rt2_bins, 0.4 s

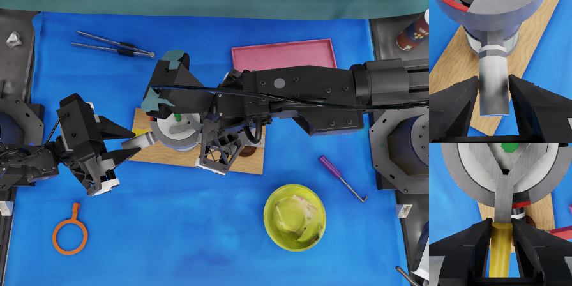R -5 -7 181, 7 21 -98, 95 -30 1, 15. L -19 144 139, 28 -68 -68, -92 -38 0, 24. Camera -129 7 668, 21 -3 -98, 1 -100 3

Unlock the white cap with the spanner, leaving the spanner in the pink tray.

0 138 126 127 124 130 167 255 128 128 128 128 128 128 255
